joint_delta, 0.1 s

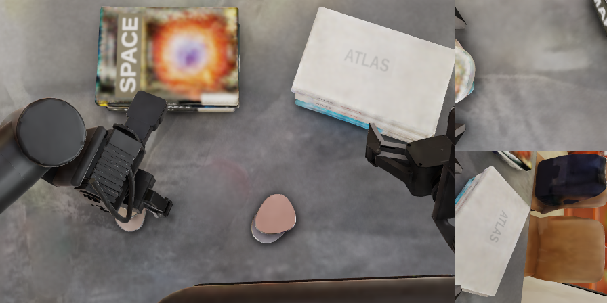R joints 33 -8 -1 -136 -5 44 7, 368 -214 162, 82 15 -55, 18 -98 -1, 107. L joints -29 39 -59 -88 105 68 57, 285 189 1, -7 3 -100, -39 -92 0, 95. Camera 154 38 911, 22 -1 -98, -2 -100 0

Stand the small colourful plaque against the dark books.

L501519514464557505554460
